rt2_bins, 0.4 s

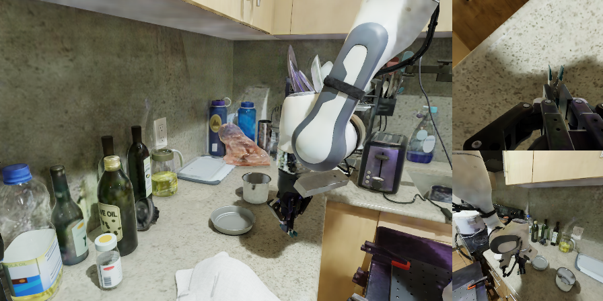R 398 -38 60, 1 -1 -100, 49 87 -1, 13. Camera 214 579 471, 50 -81 -31, -85 -53 2

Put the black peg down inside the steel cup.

0 158 98 144 128 129 149 254
